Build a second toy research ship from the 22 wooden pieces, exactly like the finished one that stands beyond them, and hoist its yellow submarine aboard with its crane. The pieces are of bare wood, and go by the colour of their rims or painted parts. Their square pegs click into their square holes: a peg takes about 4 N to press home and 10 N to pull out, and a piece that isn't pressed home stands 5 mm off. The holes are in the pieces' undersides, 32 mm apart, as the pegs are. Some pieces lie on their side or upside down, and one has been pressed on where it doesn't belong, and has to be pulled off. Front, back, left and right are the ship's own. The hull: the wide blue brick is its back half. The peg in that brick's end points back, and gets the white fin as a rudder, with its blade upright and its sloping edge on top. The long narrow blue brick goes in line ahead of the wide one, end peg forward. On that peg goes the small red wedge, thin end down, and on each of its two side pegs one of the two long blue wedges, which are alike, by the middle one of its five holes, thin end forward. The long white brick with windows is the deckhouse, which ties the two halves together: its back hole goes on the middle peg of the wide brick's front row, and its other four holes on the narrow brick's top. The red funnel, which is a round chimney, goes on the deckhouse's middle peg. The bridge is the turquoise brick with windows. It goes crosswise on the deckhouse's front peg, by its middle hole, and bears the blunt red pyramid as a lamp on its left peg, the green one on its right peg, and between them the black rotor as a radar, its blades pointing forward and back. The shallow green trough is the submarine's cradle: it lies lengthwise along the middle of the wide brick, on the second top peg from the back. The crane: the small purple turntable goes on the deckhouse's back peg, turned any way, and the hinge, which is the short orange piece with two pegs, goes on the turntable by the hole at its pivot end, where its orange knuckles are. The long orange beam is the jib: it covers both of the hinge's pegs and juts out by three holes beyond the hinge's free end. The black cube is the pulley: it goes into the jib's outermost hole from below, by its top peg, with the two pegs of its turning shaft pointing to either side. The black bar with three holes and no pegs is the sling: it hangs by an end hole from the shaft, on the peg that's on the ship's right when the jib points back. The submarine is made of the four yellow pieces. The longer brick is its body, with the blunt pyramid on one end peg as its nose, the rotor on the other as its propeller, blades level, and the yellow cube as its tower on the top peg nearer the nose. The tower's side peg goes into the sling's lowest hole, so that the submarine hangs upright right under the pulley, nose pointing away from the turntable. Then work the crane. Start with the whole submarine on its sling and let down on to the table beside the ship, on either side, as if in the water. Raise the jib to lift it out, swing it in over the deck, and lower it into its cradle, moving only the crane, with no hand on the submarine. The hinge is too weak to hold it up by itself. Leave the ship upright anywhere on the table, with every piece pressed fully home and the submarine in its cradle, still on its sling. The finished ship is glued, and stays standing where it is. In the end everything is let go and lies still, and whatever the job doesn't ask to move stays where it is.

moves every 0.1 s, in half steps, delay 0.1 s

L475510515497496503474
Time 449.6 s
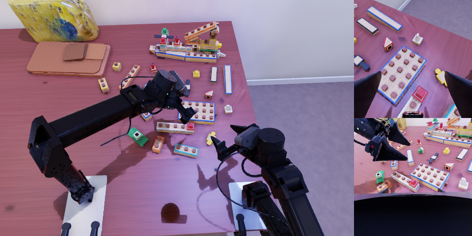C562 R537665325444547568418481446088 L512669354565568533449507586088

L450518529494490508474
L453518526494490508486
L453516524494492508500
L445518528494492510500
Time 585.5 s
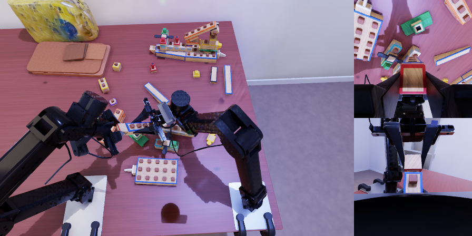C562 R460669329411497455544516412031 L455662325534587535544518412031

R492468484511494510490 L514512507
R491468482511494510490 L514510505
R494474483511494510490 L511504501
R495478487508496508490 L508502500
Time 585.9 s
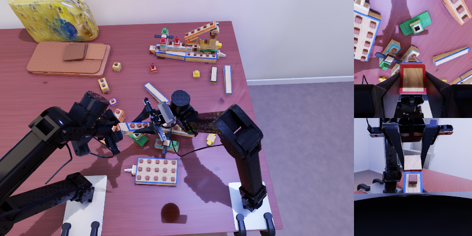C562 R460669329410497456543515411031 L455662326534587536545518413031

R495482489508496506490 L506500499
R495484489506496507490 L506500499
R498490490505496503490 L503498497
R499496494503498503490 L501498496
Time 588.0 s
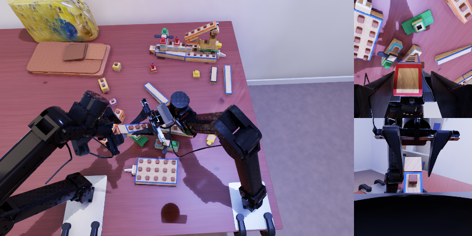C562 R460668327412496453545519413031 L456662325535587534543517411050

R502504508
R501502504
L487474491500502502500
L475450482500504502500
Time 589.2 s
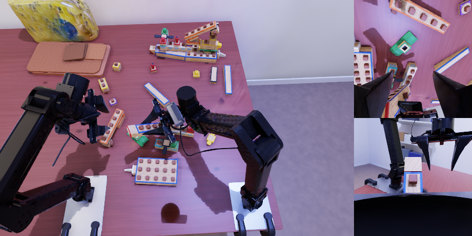C562 R472669326410509457544515411031 L440665336528593525511523403061

R550514479502496485490 L478522526504520509500
R548518478502496485490 L478522528502520510500
R558520475506498484490 L472526538503522514500
R572524474505498480490 L467532548504526516500
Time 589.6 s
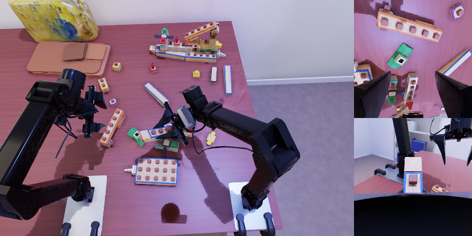C562 R483672323412521458545512411031 L435671342526594522497523403061

R547516480503498489490 L477516533505518511500
R544520477503498489490 L480516534505518513500
R551524475505498486490 L476520543504522516500
R562534470503500481490 L468528553504526517500
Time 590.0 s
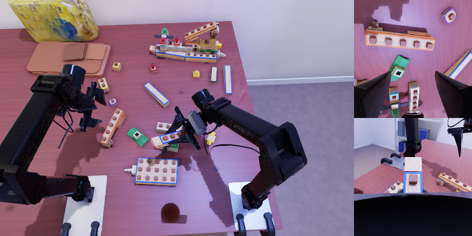C562 R493677320414532459546510412031 L431675349522596520483524404061

R540520478501498487490 L476516537503518514500
R538520478501498489490 L481514538505518513500
R549526475503500487490 L479518547503522514500
R561534470501502481490 L473524556504524517500
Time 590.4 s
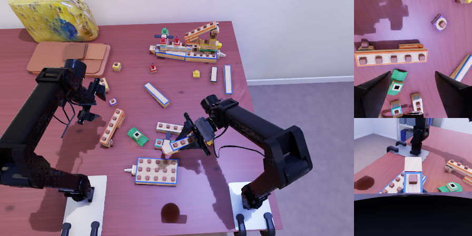C562 R503684316418543461546508412031 L428678356518597519469524408061

R538520478501500487490 L481516538503516514500
R538520478501498489490 L484514541503518514500
R549526475503500487490 L480518552503522514500
R561534470501502481490 L476524560502524518500
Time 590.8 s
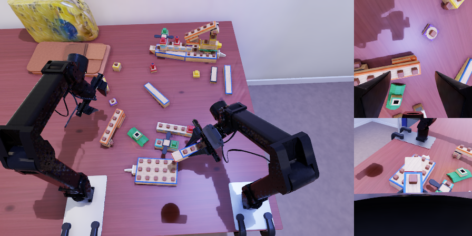C562 R512690312423552463547506412031 L425682365514597518456522413061

R538520478499500488490 L483514539503516512500
R538520478499500488490 L483514539503518512500
R547528474500500485490 L480518551503520514500
R560534468501500481490 L476524560502524518500
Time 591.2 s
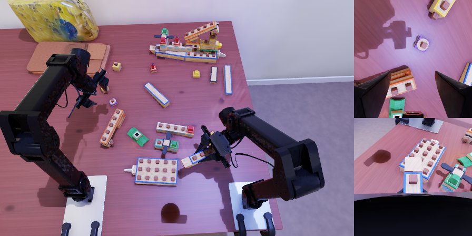C562 R521696309429562465546503411031 L422685373509598518444520420061

R538520478499500488490 L483516539501516514500
R528524481499500490490 L482516544503520514500
R528534481501502487490 L478522559502526518500
R529534482501502487490 L478526559502524518500
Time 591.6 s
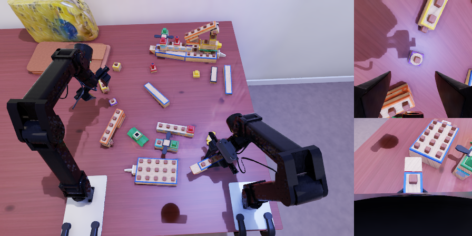C562 R529702305436570467546500411031 L419688382504598518432516429061

R512526491500500494490 L476524560502526518500
R501520496 L474524567503528520500
R497516497 L475524558502524518500
R497514495 L478524553502524516500
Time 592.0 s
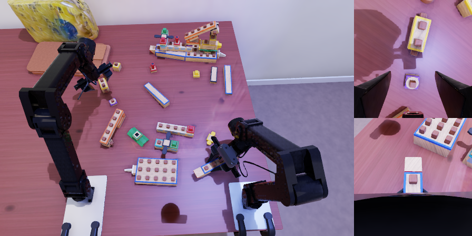C562 R531708305439573468546500411031 L415692393497598520420510441061

R497512495 L480520552501522514500
R497510495 L481522548501520514500
R497506495 L485522537499516513500
R496502493 L489514521500510508500
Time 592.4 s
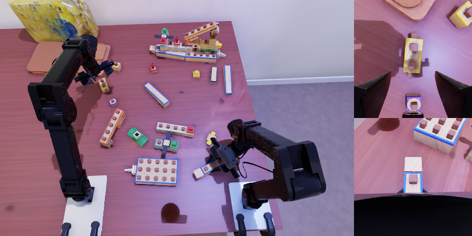C562 R531710305439572468546500411031 L413695402493597522412505452061

R499502494 L489518515500508506500
R499500494 L492520517500506506500
R499500494 L492524518501504506500
R499500494 L494520516501504504500
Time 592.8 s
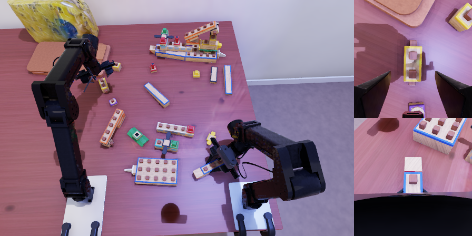C562 R531710305438572468546500411031 L412697404492597522410502456061

R500500494 L494518516501504504500
R501500496 L493522514501504504500
R501500496 L491520515501504506500
R501500496 L493516512
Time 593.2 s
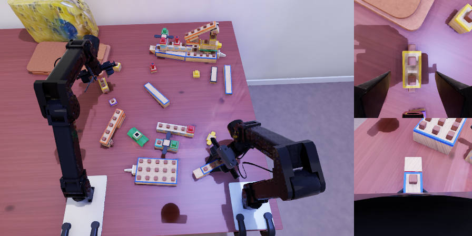C562 R531710305438572468546500411031 L411699406491597523409501459061

R501500496 L494514508
R501500496 L496508507
R501500496 L497508505
R501500496 L497508505
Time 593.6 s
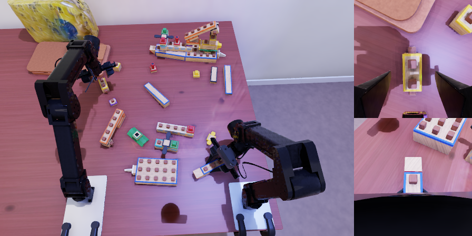C562 R531710305438572468546500411031 L411700406490597523409501459061

L495508505
L497508503
L499504502
hold
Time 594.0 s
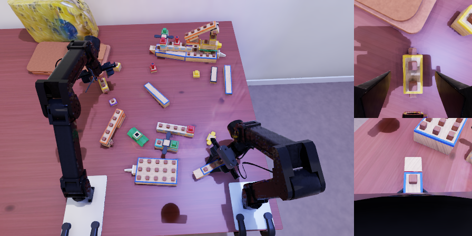C562 R531710304438571467546499411031 L411701407490597523409500459061

hold
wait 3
R500500500500500500518
R500500500500500500518
R499500502500500500515
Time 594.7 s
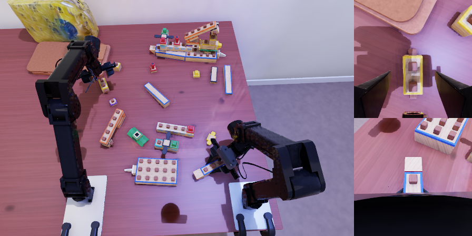C562 R531710303439572466546497411047 L411701407490597523409500459061

R496496507
R496496507
R495498505
R495498505
